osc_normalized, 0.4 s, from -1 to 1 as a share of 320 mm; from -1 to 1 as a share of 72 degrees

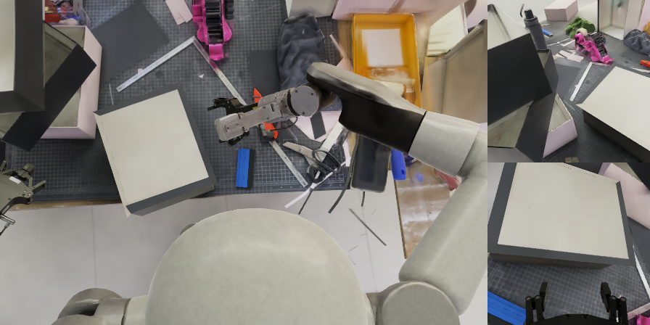R 390 51 133, 0 74 -67, 89 30 34, 69. L 278 435 219, 76 -31 -58, -47 -87 -15, 0. Camera 126 3 1062, 18 0 -98, -2 -100 0

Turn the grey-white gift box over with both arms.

[0.000, 0.000, 0.000, 0.000, 0.000, 0.000, -1.00, 0.101, -0.061, -0.231, 0.188, -0.088, -0.186, 1.00]
